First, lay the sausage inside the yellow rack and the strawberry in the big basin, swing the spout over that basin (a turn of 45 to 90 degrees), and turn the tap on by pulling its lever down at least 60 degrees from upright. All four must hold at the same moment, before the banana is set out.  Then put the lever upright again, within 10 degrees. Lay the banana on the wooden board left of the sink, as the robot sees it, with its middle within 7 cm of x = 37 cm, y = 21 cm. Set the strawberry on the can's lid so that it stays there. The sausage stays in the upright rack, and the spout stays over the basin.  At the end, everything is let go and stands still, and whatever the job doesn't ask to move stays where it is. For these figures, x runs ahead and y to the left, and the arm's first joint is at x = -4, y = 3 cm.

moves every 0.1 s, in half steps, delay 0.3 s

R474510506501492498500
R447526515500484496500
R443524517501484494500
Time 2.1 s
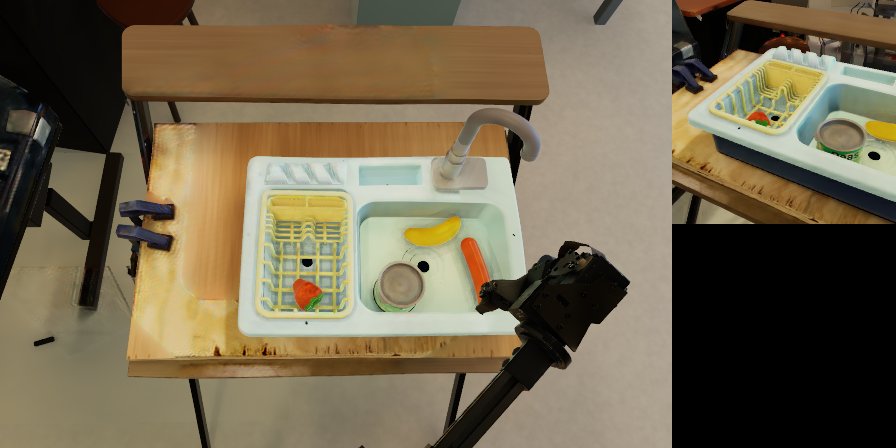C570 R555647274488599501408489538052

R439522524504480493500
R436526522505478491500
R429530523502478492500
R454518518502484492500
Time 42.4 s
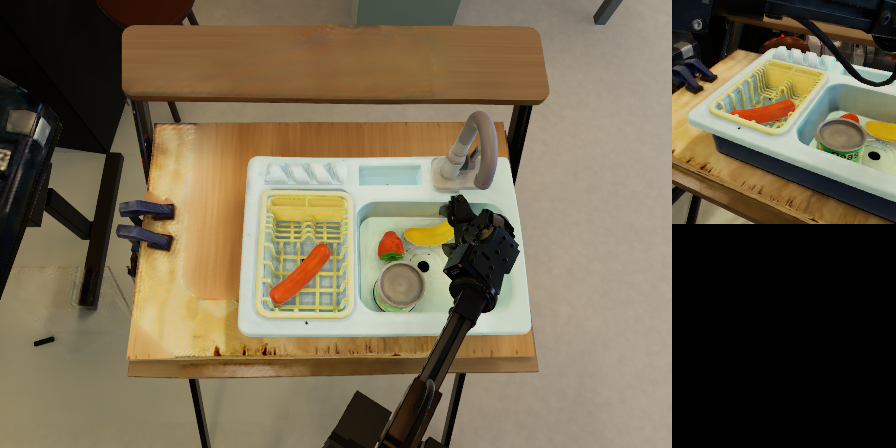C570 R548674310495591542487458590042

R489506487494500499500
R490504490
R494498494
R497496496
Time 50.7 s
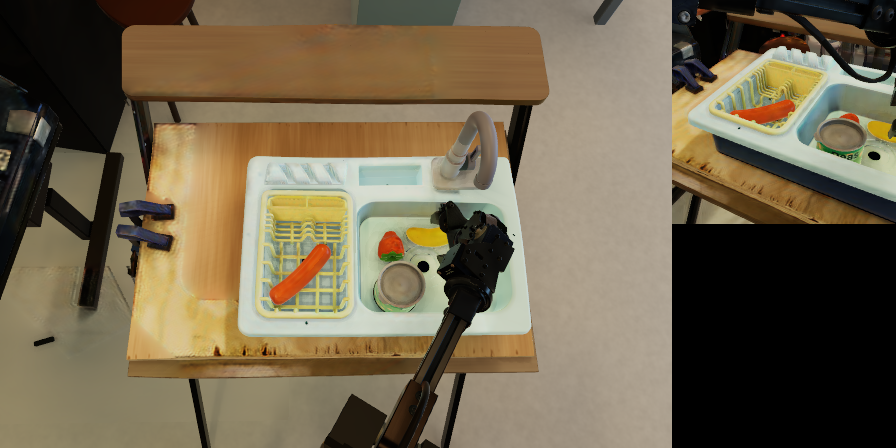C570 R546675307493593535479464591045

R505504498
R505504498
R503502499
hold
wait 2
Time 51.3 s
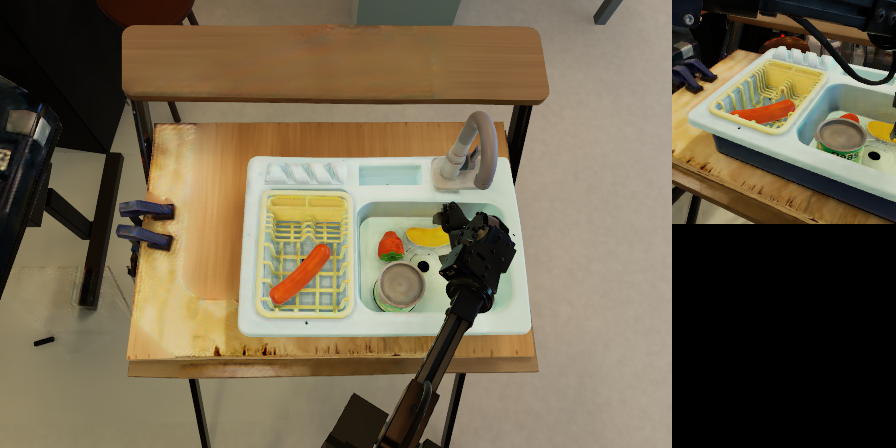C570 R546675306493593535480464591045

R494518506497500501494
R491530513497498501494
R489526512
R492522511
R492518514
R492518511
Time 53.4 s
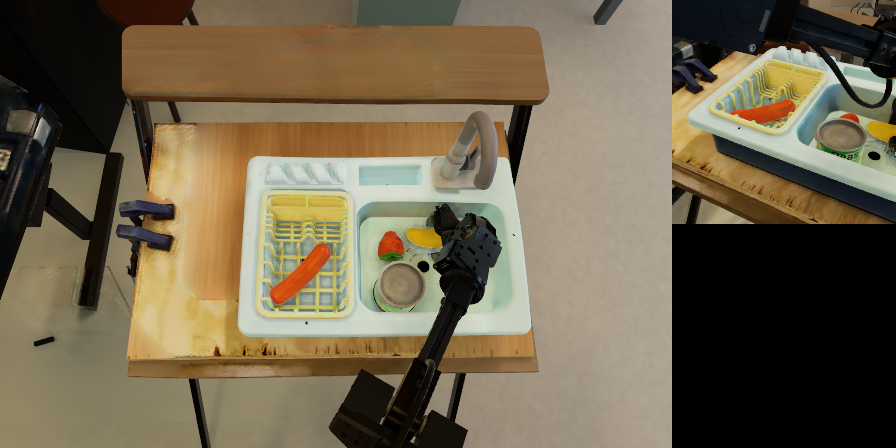C570 R546685310493594535481465592040

hold
R500500500500500500460
R500500500500500500460
R501498498500500500472
R501498498500500500473
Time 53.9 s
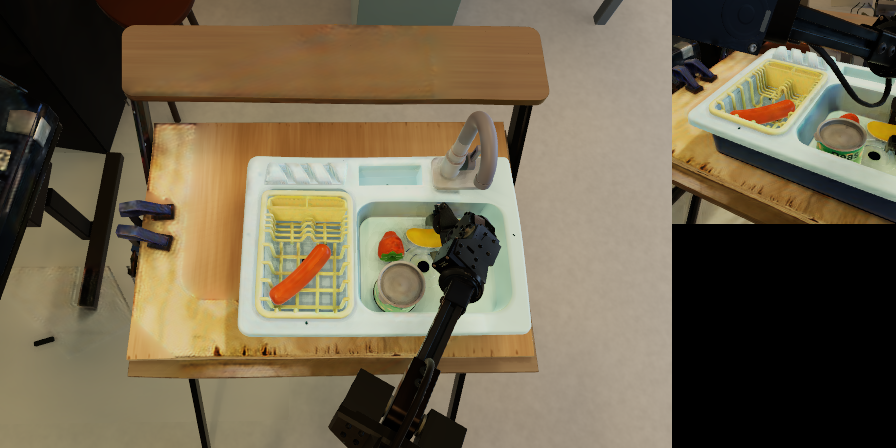C570 R546686310493594535481465591034

R501498498500500500473
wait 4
R507466483
R512432465498502499490
R492404473498492499490
R469380481500480500490
R444422486497480501490
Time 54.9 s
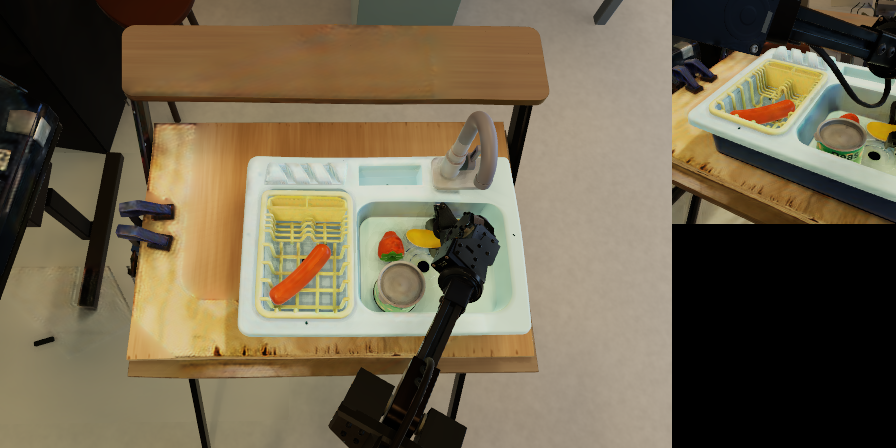C570 R546684311493593536480464591027

R431456490498482499490
R423482488496480500490
R419490486493482501490
R418494488494482499490
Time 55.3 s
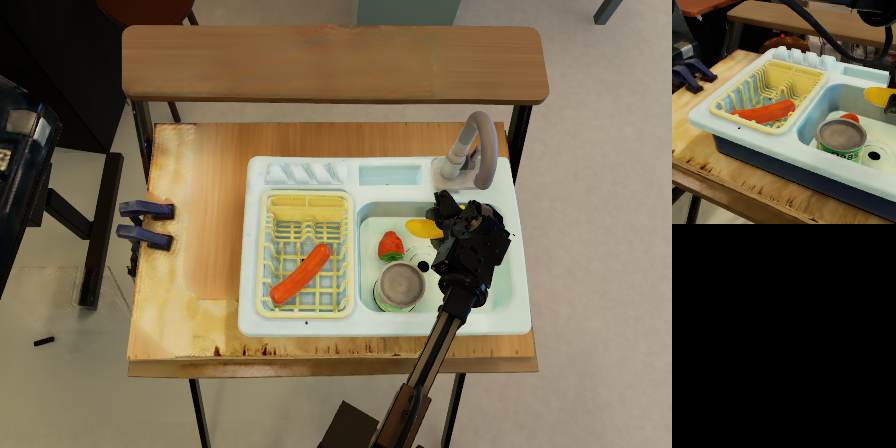C570 R541668309491592538474461588027

R417492489496482500490
R417492489498482499490
R420494489498480499490
R422494490498482499490
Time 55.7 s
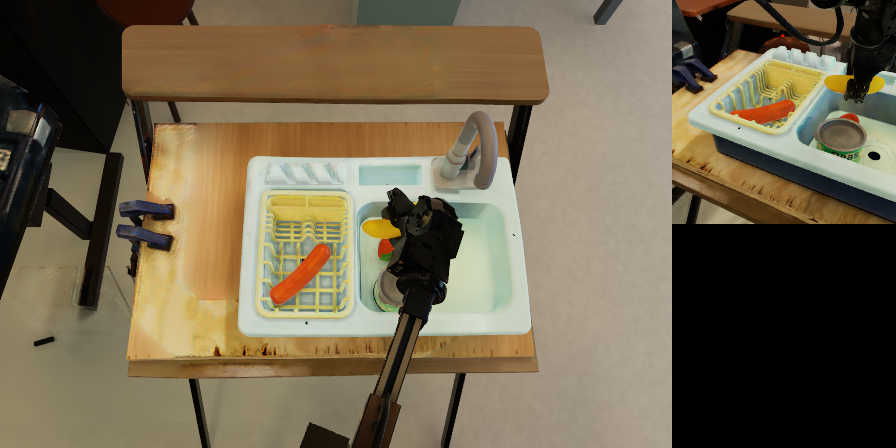C570 R525667308486593535465463586027

R424494493499482497490
R424492493500482496490
R426492494502482496490
R424494498504482497490
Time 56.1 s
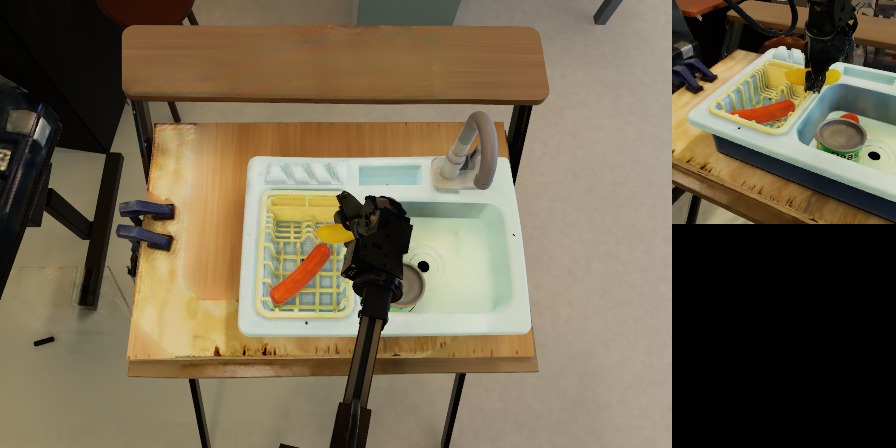C570 R510668307481593530456464582027

R425496500502484496490
R423496499502482496490
R423496499501482498490
R423496499503482499490
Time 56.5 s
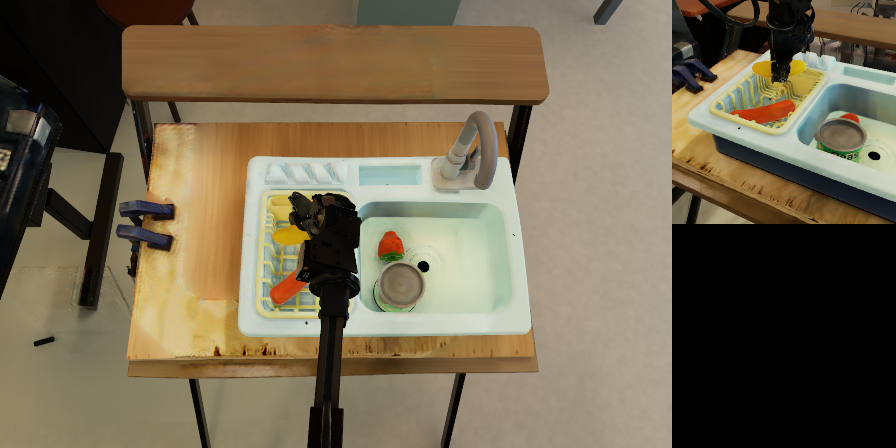C570 R495667307478594528448465578027

R425492500504482497490
R426498499502482496490
R422500497502482496490
R425500496499482497490
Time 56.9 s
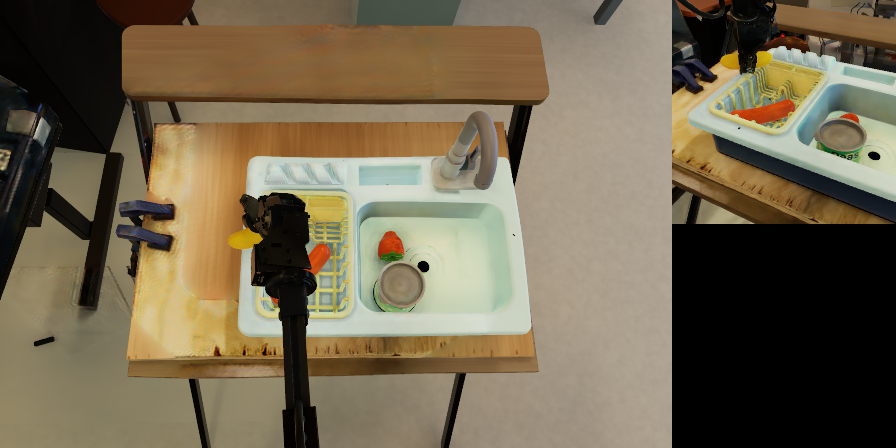C570 R480667306475593526440464571027

R430520499501480498490
R439538499503480499490
R445546500503482499490
R463558496499484497490
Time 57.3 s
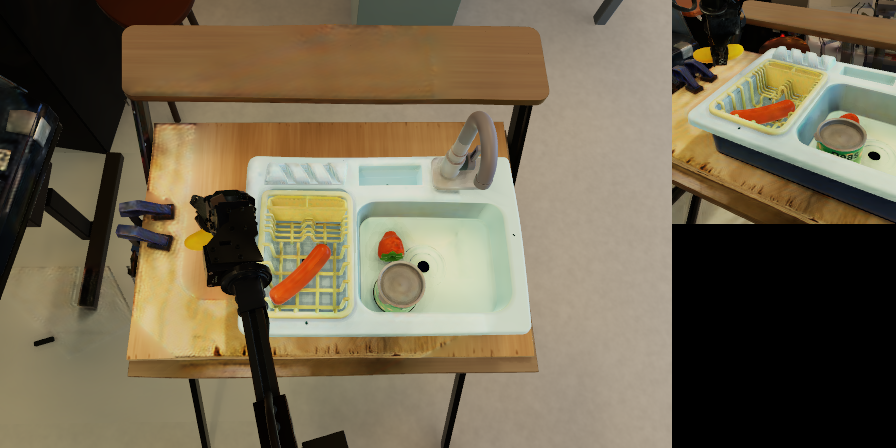C570 R466667305472593523433464564027

R480564496499486497490
R488558496498490499490
R495540493496496500490
R500534496
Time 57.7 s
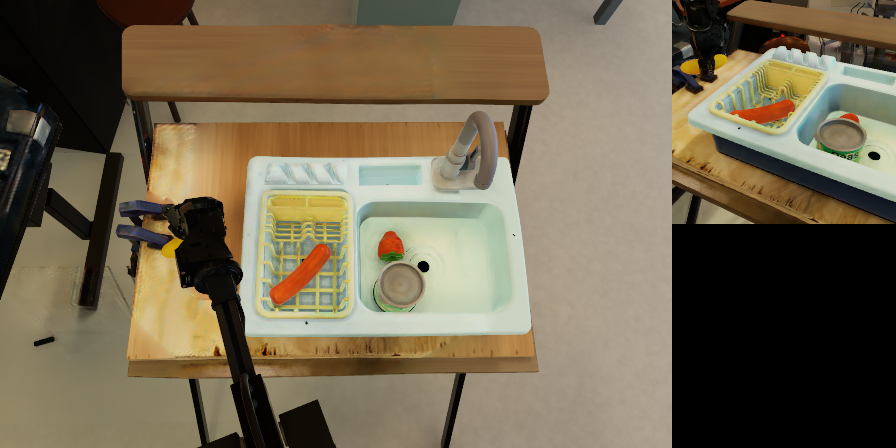C570 R457676306471593522425463555027

R501532498
R502530496
R502528496
R502522496
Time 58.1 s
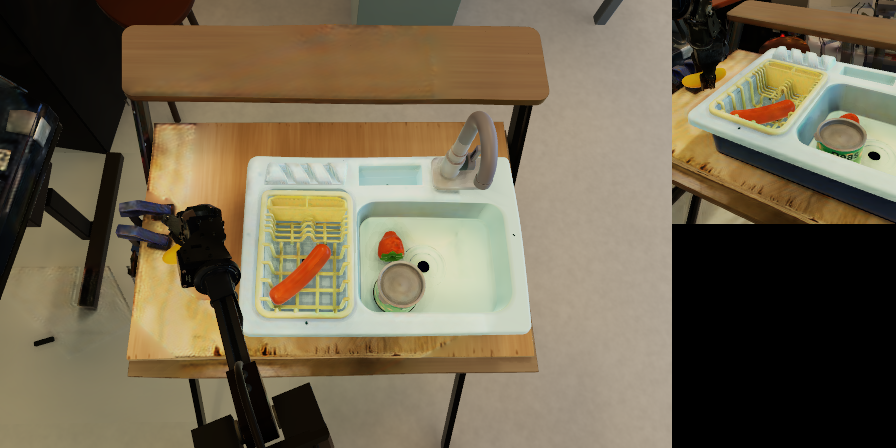C570 R455683306470593521424463553027

R502516496
R502514496
R501516498
R502518496
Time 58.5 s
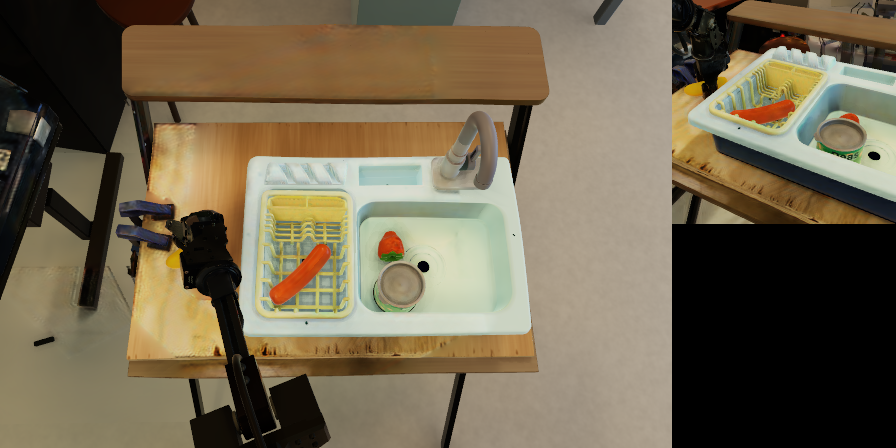C570 R455688306470593520423464553027

R502516496
R501508498
R503504499
R503502499
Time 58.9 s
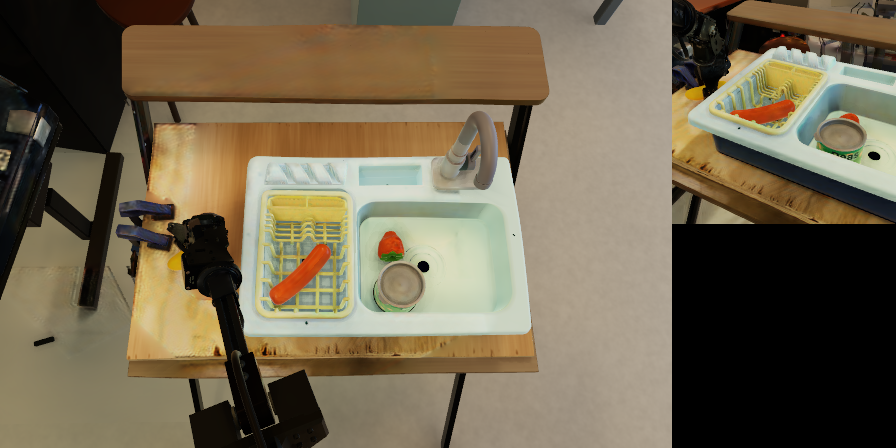C570 R455690306470593520424463553027

hold
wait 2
R503502499501500498525
R503502499500500500525
R500500500500500500520
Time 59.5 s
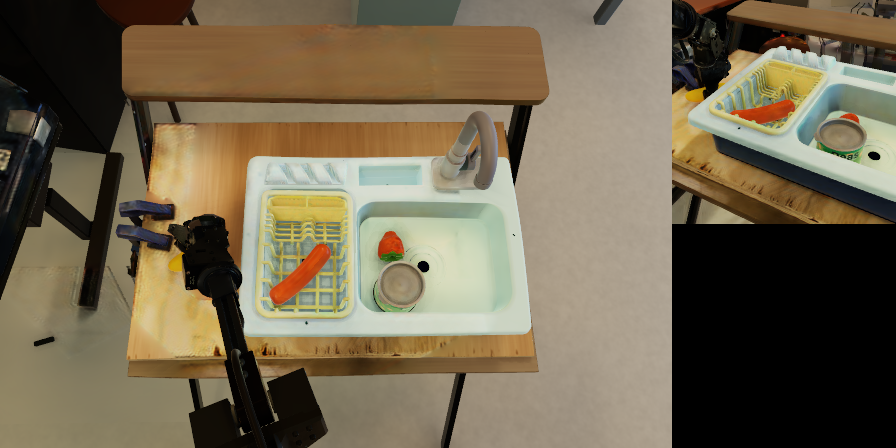C570 R455691306470593520423464553027

hold
R504502497
hold
hold
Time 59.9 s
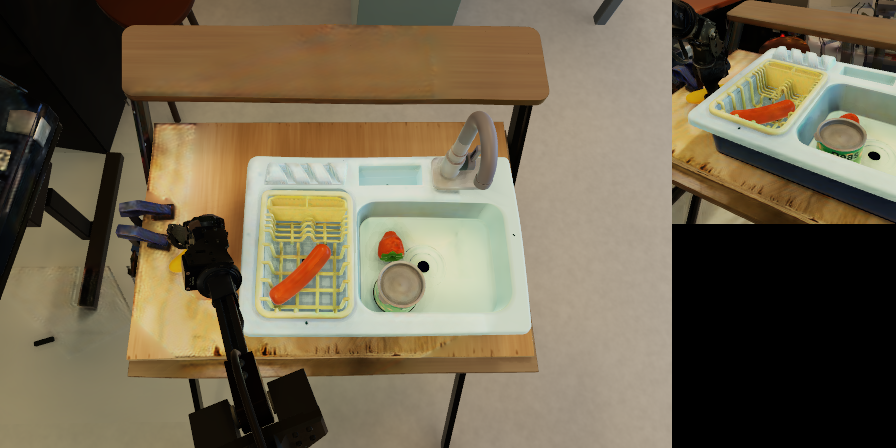C570 R455691306469593521424463553050

R517464493
R533426488499502497500
R541398492500496496500
R544374499502488496500
R558386502501486498500
R573398503502484496500
R584436500497488496500
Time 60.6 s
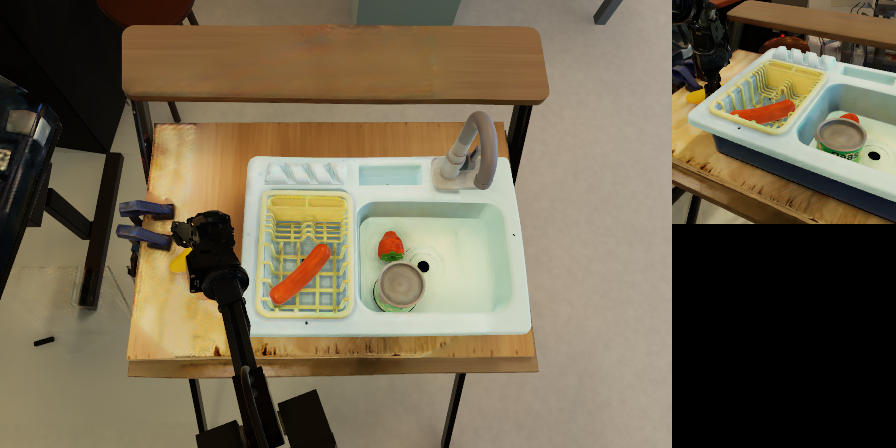C570 R459681304471594519422465552050

R588468497496492498500
R582484494496494500500
R582488494494494499500
R582488496495494497500
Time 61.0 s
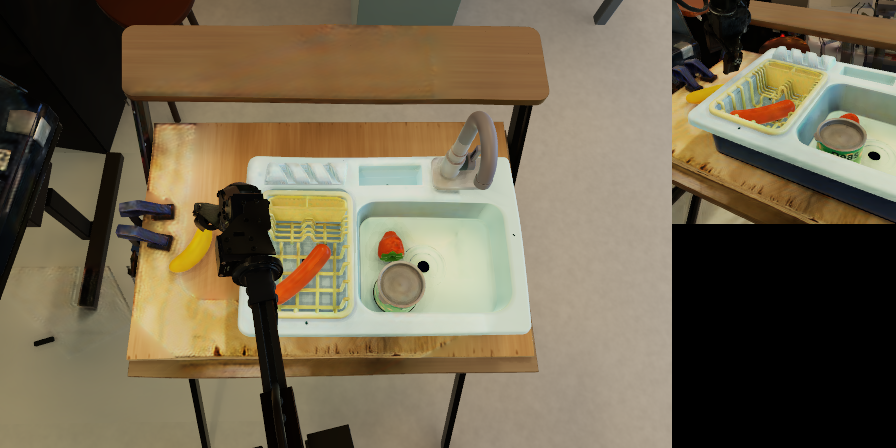C570 R472667305472594517415467541050

R581490498496494500500
R581490498496492500500
R582490496495494497500
R582490496495494497500
